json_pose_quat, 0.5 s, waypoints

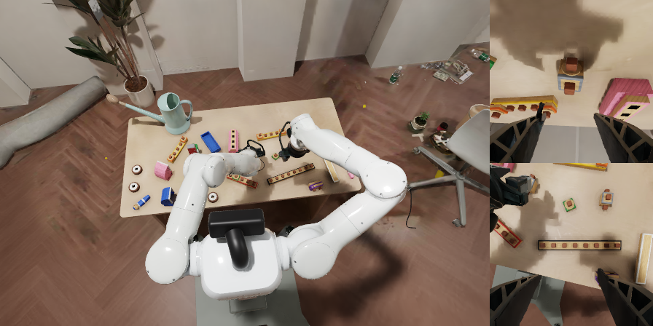R 422 -244 251, 13 4 -99, 30 -95 0, 60. L 579 -72 84, 69 -7 -72, 4 100 -6, 52. Camera -138 -21 1304, 46 -1 -89, -6 -100 -2
{"right": {"position": [0.422, -0.244, 0.251], "rotation": [0.009, -0.986, -0.151, -0.069], "gripper": 0.060}, "left": {"position": [0.579, -0.072, 0.084], "rotation": [0.371, 0.007, 0.928, -0.038], "gripper": 0.052}}

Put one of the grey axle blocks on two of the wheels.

{"right": {"gripper": 0.061}, "left": {"position": [0.580, -0.075, 0.024], "rotation": [0.381, 0.048, 0.923, -0.021], "gripper": 0.051}}
